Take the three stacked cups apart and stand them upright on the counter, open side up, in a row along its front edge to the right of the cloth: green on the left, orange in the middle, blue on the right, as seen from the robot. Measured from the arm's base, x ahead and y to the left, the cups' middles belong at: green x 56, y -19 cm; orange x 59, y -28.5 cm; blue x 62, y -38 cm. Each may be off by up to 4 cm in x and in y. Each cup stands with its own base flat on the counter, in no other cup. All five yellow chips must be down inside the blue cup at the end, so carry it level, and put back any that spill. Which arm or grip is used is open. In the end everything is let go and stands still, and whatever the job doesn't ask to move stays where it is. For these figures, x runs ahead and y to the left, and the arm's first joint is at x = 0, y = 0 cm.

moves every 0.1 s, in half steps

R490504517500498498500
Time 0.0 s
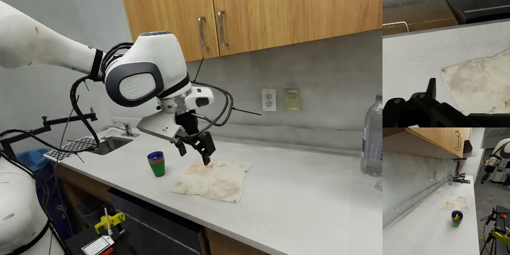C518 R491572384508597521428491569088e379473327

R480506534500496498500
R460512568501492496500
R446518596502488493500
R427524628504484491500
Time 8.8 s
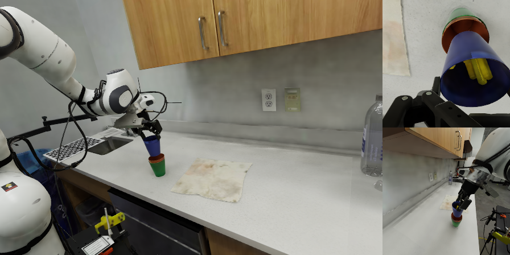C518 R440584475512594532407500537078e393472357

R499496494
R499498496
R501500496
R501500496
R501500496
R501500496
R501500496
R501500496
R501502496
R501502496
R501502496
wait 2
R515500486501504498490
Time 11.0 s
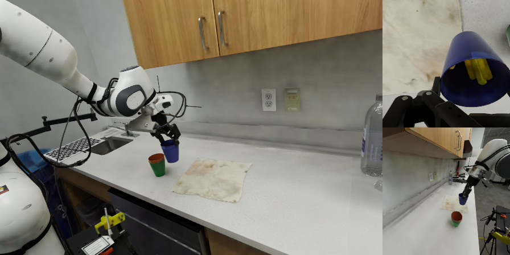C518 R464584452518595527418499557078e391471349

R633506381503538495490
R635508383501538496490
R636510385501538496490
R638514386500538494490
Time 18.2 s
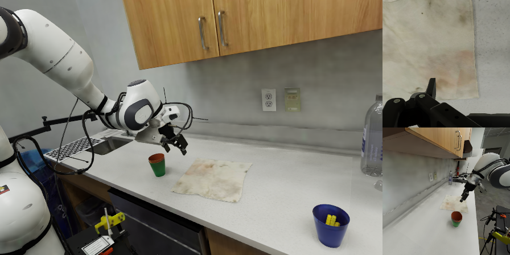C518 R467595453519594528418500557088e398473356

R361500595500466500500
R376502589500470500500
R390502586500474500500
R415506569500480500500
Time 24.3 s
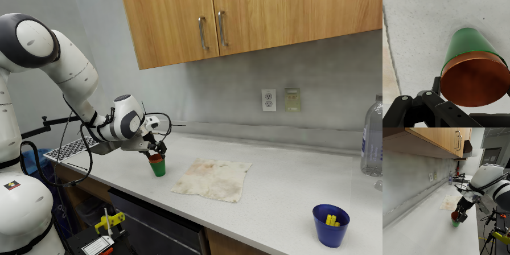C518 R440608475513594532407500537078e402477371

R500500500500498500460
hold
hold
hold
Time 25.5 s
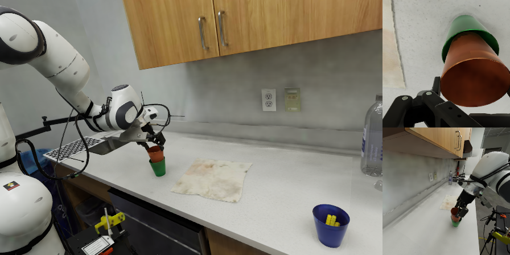C518 R441596476513593534407500536078e398474364

R496406491
R496440491
R496466491
R497482495
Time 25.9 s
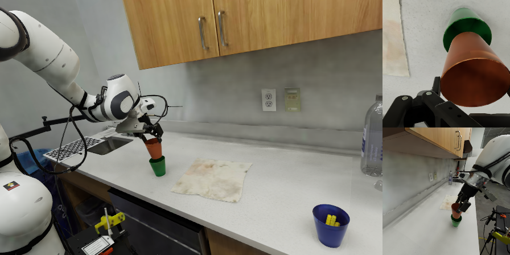C518 R441587476513593534407500536078e394473358

R499490494
R499490494
R499490496
R499490496
R499490496
R499490496
R499490496
R500488498
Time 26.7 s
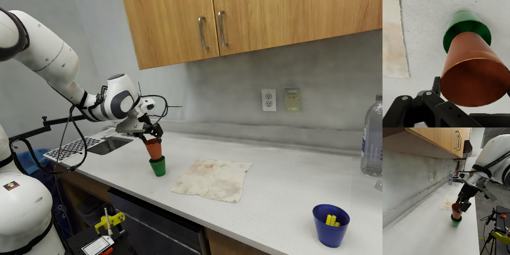C518 R441588475513594533407500536078e394473358

R500488498
R500490498
R498496499
hold
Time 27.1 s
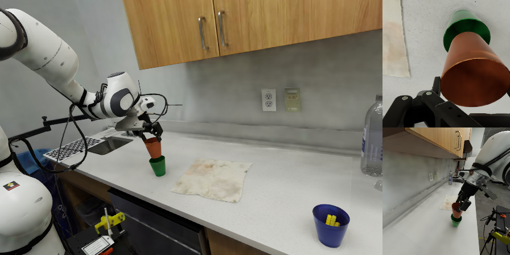C518 R441586475513594532407500536078e394473358

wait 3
R513500486500504500490
R527500475500508500490
R555500447500516500490
R575500423500522500490
R599502394500528500490
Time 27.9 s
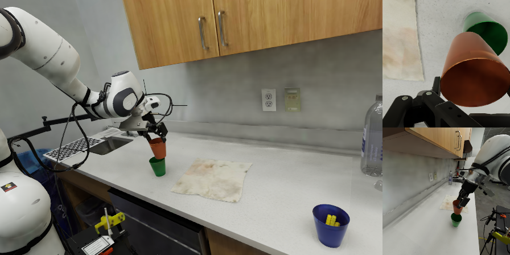C518 R447586471514594531409500541078e394472357

R613502376500532500490
R619504366500536500490
R620506362502538500490
R618508364502538500490
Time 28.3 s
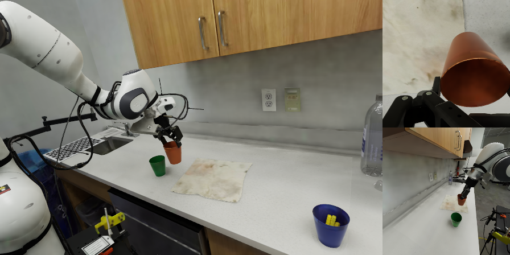C518 R469587451519594527419500559078e394472351

R619512366501538498490
R620514370501538498490
R622516372501538496490
R625518375501538496490
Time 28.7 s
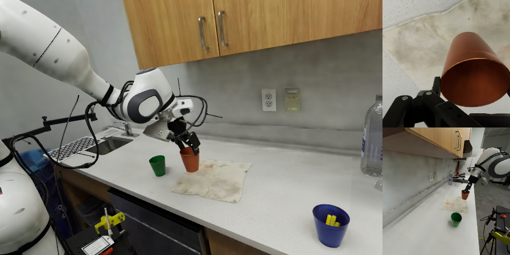C518 R485588433523595523431499573078e395471348

R627520377500538494490
R630528380500538494490
R635532383500538494490
R641536388499536496490
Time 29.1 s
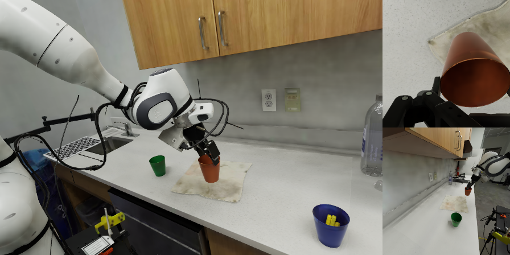C518 R505590410528594518449499586078e399472347

R647536388499536496490
R650540391499534496490
R652544391499534496490
R652550391499530496490
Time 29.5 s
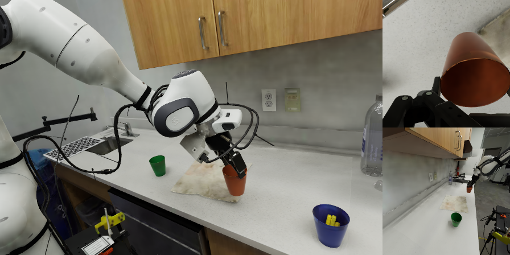C518 R523593392530594513465499594078e409474350

R654554390499530496490
R645560399497526495490
R637562405497522495490
R616566427497516495490
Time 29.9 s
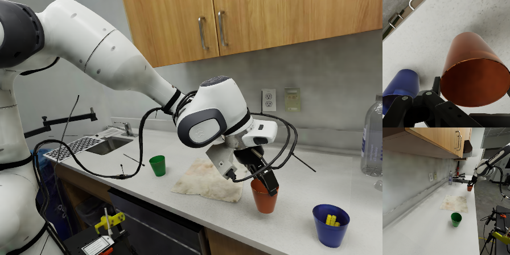C518 R540599376531595509478498598078e422479354

R599568442497512495490
R575564462497508495490
R557560479497506495490
R539550492497502495490
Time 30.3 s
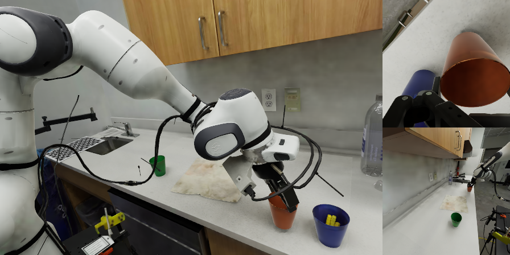C518 R548607369532595507483499599078e430484356

R529542499499500494490
R523532500499500494490
R520524499499500494490
R520516499497500495490
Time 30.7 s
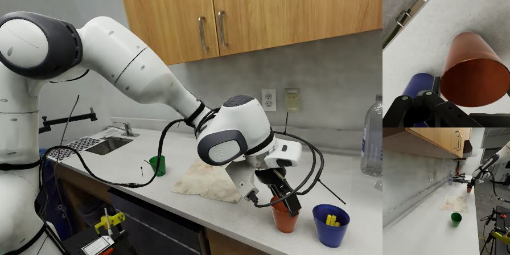C518 R550611369532595507484498599078e434486357

R518516497
R516516498
R516516498
R516516498
R516516498
R514516498
R514516498
R514516497
R514516497
R514516497
R514516497
R514516497
R512516497
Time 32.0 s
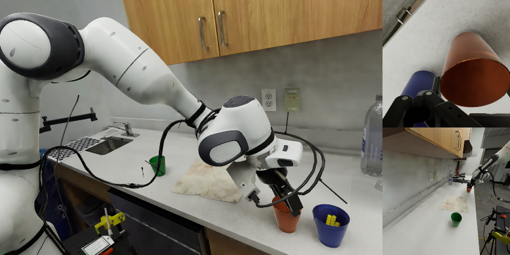C518 R551611369533594506484499599078e434487357

R508514498
R504514499
R500514500
R500514498
R498514499
R498514499
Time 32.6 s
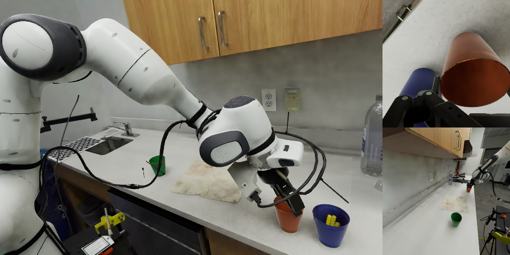C518 R552611369534594506484499599078e435487358

R498508499498498500514
R498502499498498500510
R498482499498500500510
R498462499498500500505
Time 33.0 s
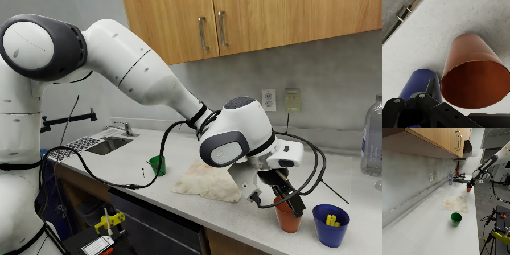C518 R552611369534594506484500599088e435487358

R500430498
R496406499
R471404516500498502500
R450410531501496504500
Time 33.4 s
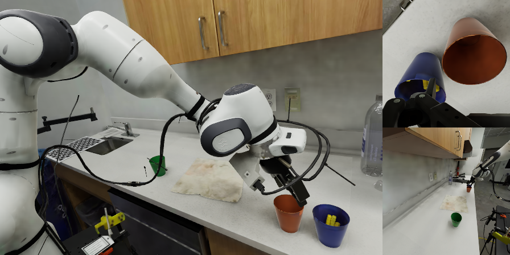C518 R555603369535593506482501598088e432485357

R414434559501490504500
R382456580499484504500
R354474599499480504500
R340482607499476504500
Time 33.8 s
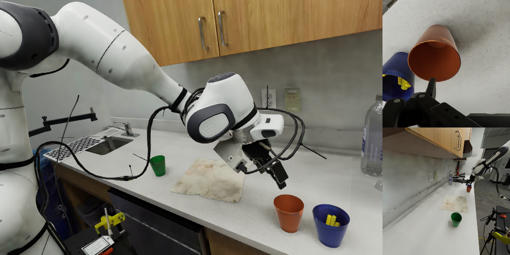C518 R543597383533594509473501596088e423480356

R334484611500474502500
R336484610502472500500
R338486608502472500500
R338488608502470500500
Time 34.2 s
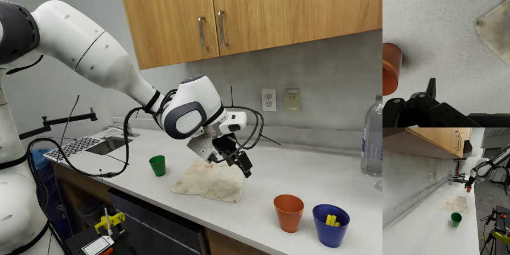C518 R526597400531594513460501592088e414476355

R341488607502470500500
R343490604501468498500
R347490603501466498500
R349492603501466498500
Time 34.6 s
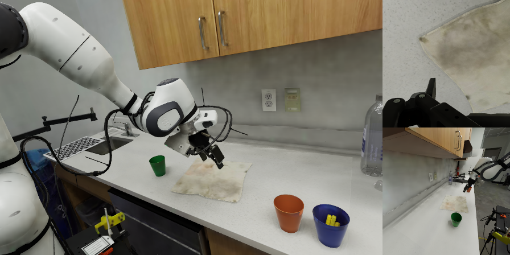C518 R503597421527594519442500582088e405474354

R351494602501466498500
R353494602501466498500
R355494601501464498500
R356494601501464498500
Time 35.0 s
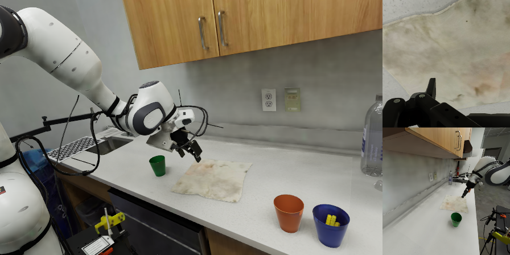C518 R482598439523594524427500569088e401473355

R358496600501464498500
R360496600501464498500
R363498601502466500500
R366500605502466500500
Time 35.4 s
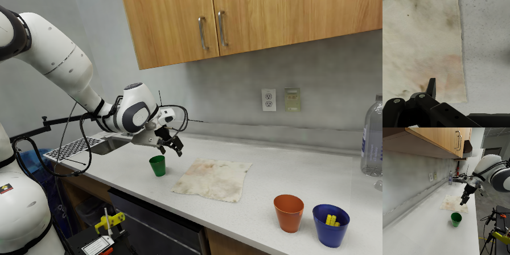C518 R464598454519594528417500555088e398473357

R381502599502470500500
R396504595502474500500
R421506578500480500500
R438504565500486500500
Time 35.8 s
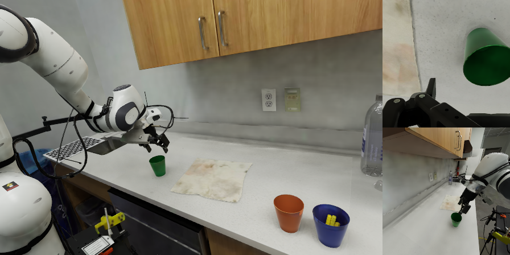C518 R445598469514594532408500540088e397474362

R460504545500490500500
R475502531
R486500518
R494498508
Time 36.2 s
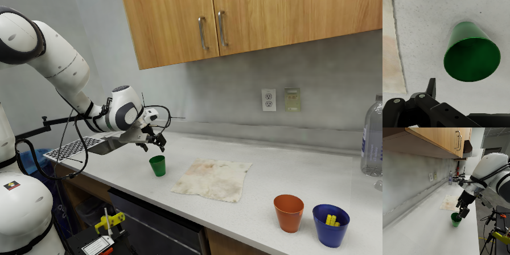C518 R441599474512594532407499536088e398475365

R497496503
R496496501
R496496501
R496496501
R496496501
R496496499
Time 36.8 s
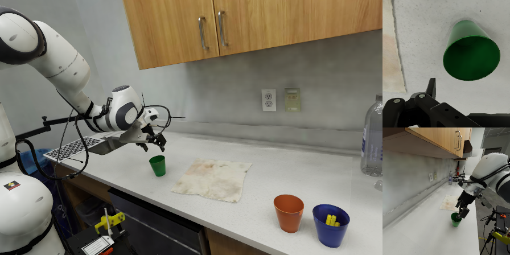C518 R441599475512594532407500536088e398475365

R496496499
R498498499
R500498498
R501498496
R501498496
R501498496
R501498496
R501498496
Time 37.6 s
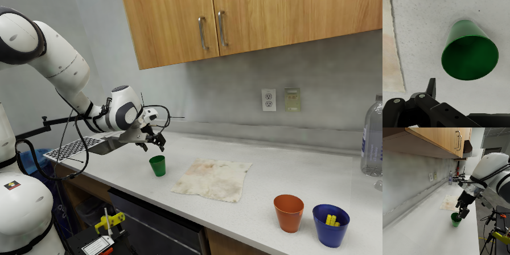C518 R440599475512594532407500536088e398475365

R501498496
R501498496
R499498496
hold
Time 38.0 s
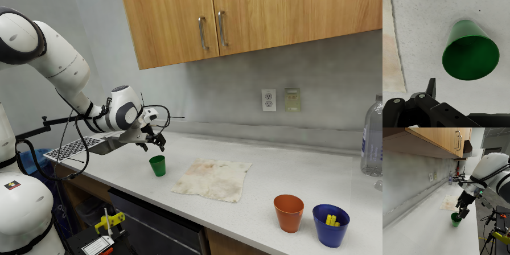C518 R441599475513594532407500537088e398475365

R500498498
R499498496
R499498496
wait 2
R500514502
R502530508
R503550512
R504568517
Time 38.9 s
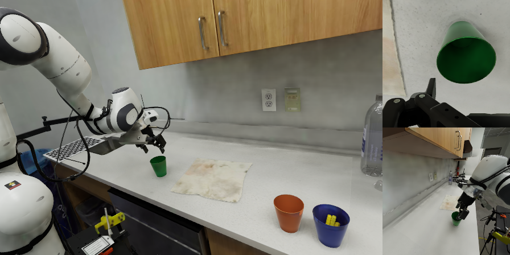C518 R440601475513594531407501537088e399475366

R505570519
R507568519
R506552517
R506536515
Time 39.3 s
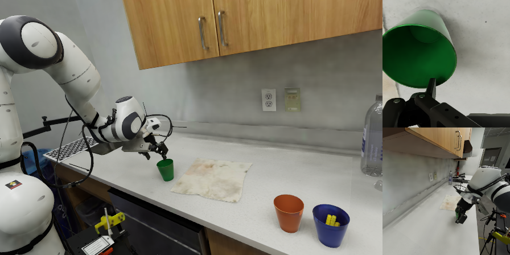C518 R441611475513594530407500537088e403478373

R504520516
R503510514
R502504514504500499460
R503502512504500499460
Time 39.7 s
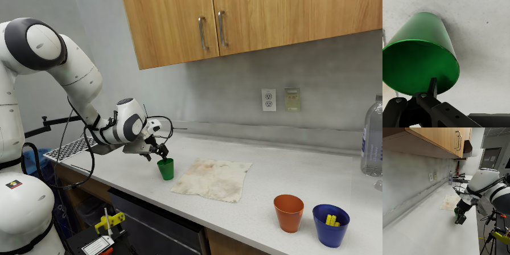C518 R441613476513594530407501537081e403479374

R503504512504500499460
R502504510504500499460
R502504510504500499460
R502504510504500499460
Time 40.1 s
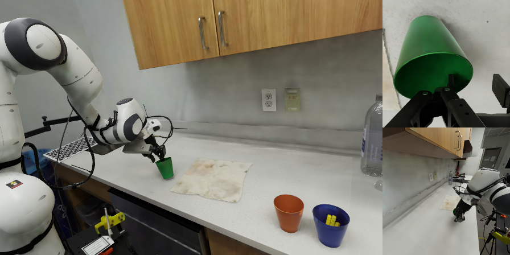C518 R441612476513594531407501537044e403479374

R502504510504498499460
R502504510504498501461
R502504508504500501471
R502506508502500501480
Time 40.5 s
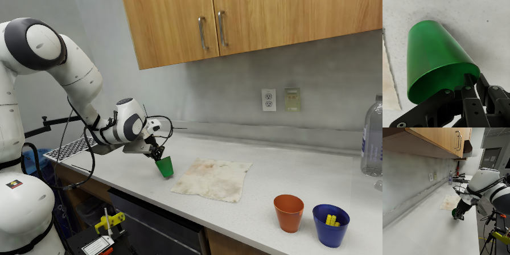C518 R441612476513594531407501537011e403479374

R502506508502500501489
R500506508502500501494
R500508506502500501494
R499508504502500501494
R499508504
R499508504
R499508504
R499508504
R499496504
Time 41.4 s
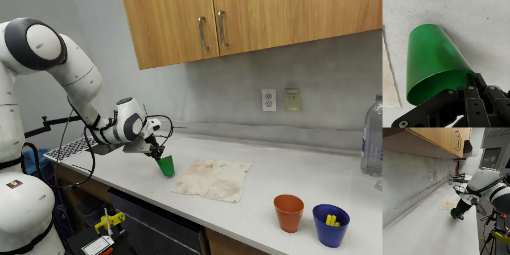C518 R441612477513594531407501537006e403479374

R499486502
R499466502
R498446500
R499440496
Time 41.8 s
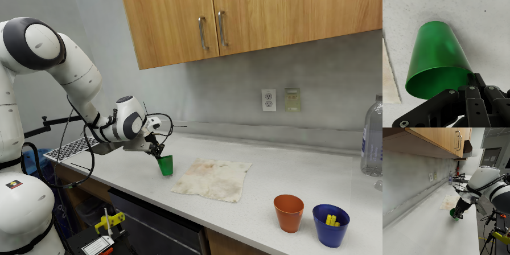C518 R441609478513593533407499538004e403478373

R498442490
R499454488
R499468488
R499478488
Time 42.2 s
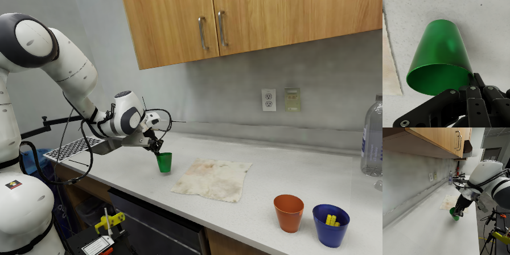C518 R441604479513593533407499538003e401477370

R499484488
R499486488
R501484487
R501484489
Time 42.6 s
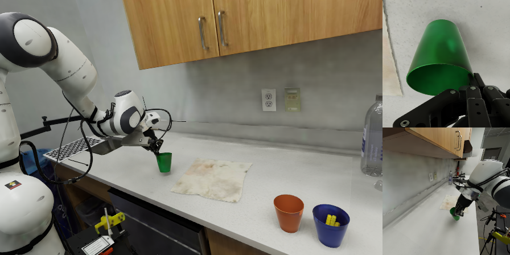C518 R441604478513594533407499537003e401477370

R500486492
R499492494
R499494494
R499496494
R499496494
R499496494
R499496494
R500496494
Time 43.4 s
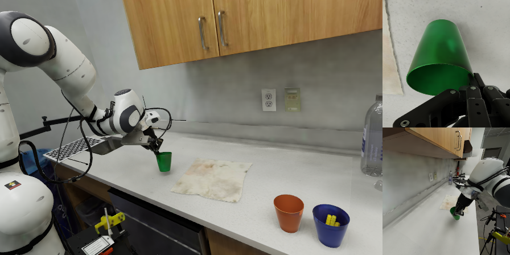C518 R441603478513594532407500537003e401476369

R500496494
R500496494
R499496496
R499498496
R499498496
R499498496
R499500496
R499500496
R499500496
R499500496
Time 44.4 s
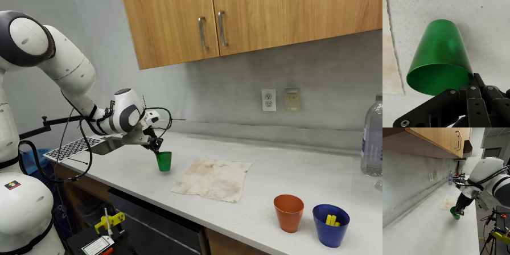C518 R441602477512594532407500537003e400476369

R511496487500502500540
R526492479500506500540
R538488472500508500540
R543486468500510498540
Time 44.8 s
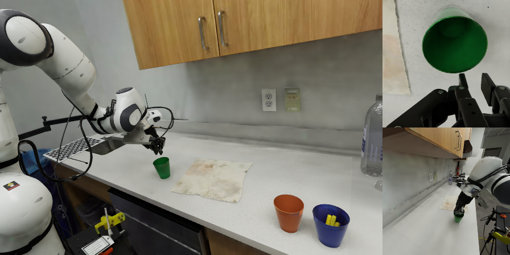C518 R444602476513594532408499539023e400476368

R545484466500510498540
R545486466500510498540
R538488470500510500540
R532492473500508500539
